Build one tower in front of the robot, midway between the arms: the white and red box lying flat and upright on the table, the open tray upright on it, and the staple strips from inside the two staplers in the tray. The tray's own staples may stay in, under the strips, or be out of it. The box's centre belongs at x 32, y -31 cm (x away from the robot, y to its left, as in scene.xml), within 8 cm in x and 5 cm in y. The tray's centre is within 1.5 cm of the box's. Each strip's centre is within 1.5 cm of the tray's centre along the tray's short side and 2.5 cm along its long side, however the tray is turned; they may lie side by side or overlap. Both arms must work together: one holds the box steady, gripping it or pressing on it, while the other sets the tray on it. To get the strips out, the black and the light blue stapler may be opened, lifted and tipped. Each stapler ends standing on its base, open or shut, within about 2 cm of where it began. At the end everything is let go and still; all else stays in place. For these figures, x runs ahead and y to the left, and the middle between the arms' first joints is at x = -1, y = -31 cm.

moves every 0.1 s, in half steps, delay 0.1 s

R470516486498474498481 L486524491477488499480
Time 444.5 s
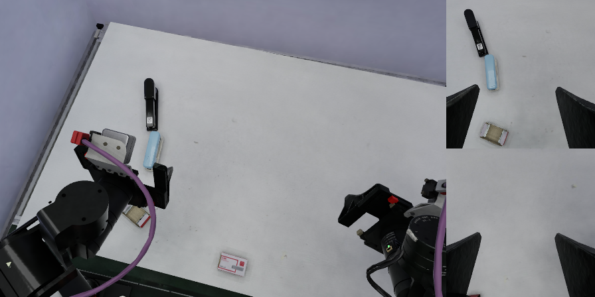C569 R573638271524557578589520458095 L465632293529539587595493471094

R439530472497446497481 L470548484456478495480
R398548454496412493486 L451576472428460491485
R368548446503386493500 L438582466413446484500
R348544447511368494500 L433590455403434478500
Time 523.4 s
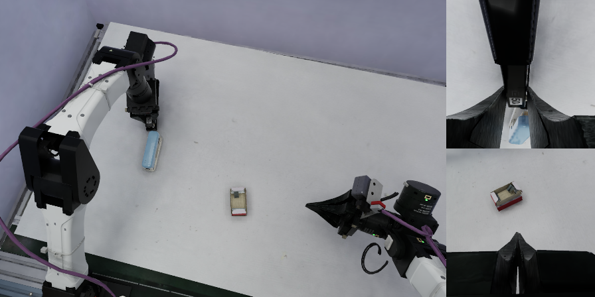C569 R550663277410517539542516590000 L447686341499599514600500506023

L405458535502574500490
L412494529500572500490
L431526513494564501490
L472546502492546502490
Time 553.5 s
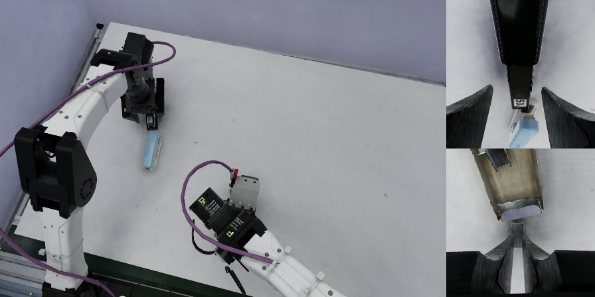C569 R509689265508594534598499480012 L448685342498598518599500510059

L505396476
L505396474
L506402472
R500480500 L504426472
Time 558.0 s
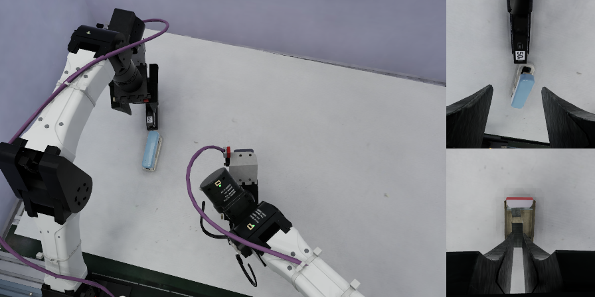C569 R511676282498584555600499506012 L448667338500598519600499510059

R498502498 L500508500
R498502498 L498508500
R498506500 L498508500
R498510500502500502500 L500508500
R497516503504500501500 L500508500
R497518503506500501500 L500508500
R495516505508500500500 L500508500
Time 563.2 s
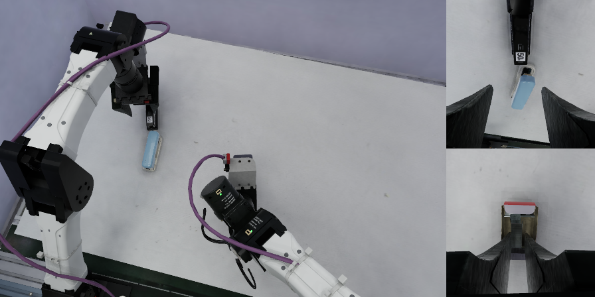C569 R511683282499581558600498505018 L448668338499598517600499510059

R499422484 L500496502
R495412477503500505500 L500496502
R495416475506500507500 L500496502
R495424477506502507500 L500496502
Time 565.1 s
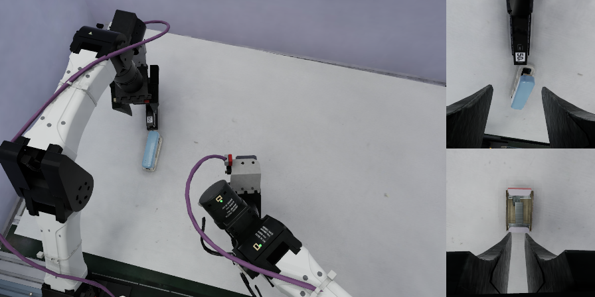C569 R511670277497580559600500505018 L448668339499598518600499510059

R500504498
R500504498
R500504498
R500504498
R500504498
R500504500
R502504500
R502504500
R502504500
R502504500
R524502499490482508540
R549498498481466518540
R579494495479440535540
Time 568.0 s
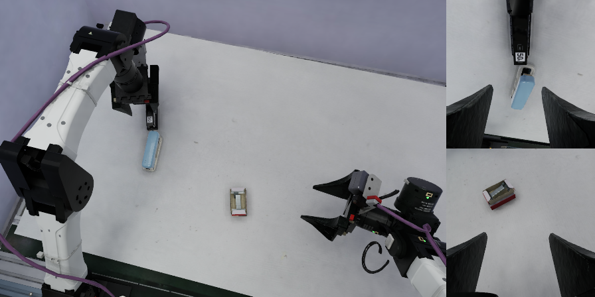C569 R550662279412522542546514588079 L448668339499598518600499510059

R492508481501490512500
R492508481501490512500
R492510481499490513500
R492510481499490513500
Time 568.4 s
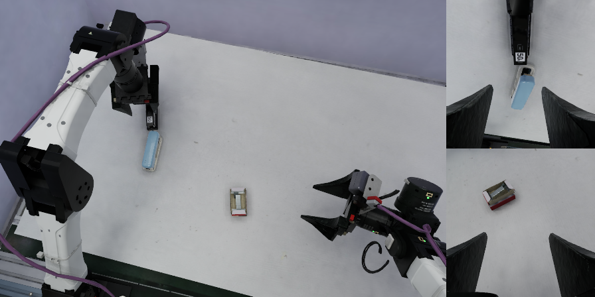C569 R550662279412522542546513588079 L448668339499598518600499510059

R492508481499490513500
R492508481499490513500
R492508481499490513500
R492508481499490513500
R492508481499490513500
R492508481499490513500
R492508481499490513500
R494508481497492513500
R495506485498494511500
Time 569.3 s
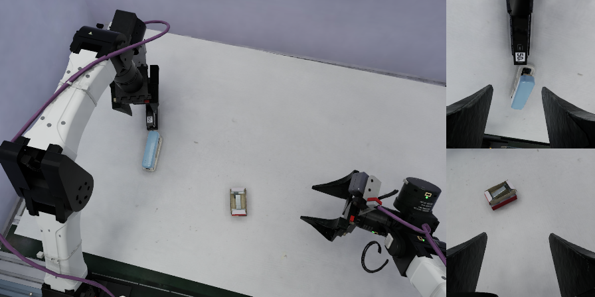C569 R550663278411520540543515589079 L448668339499598518600499510060

R496500491500496508500
R497496497503496503500
R497494497
R497496497
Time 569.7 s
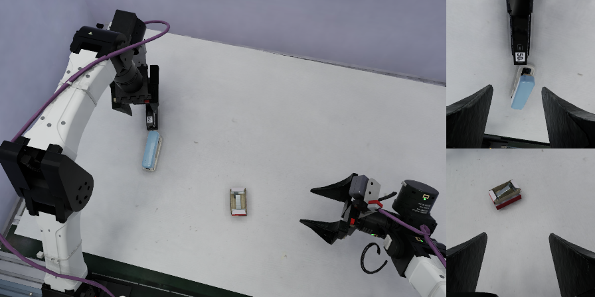C569 R549664277410519539542515589079 L448668339499598518600499510060

R497496497
R497496497
R497496497
R497496497
R497496497
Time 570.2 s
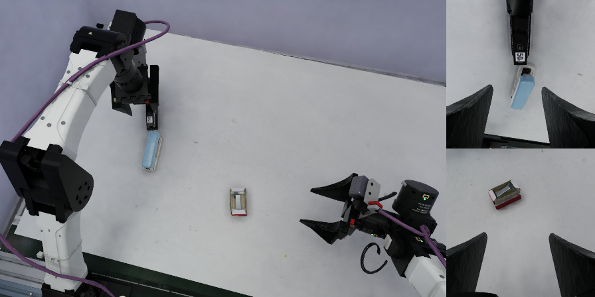C569 R549663277410518539542514590079 L448668339499598518600499510060

R498496498
hold
hold
hold
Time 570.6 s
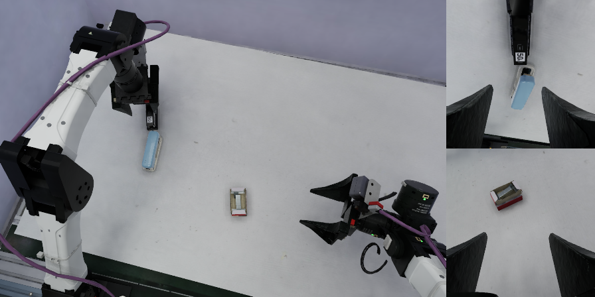C569 R549663277409518539541515590079 L448668339499598518600499510060

hold
hold
hold
hold
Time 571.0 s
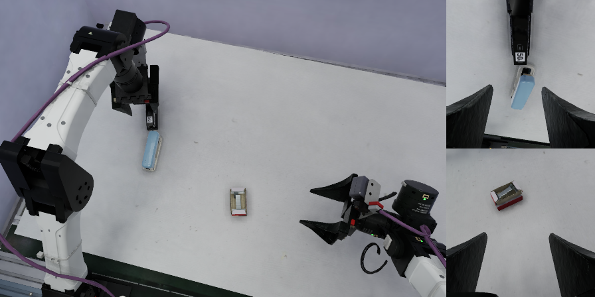C569 R549663277409517538541515590079 L448668339499598518600499510060

done
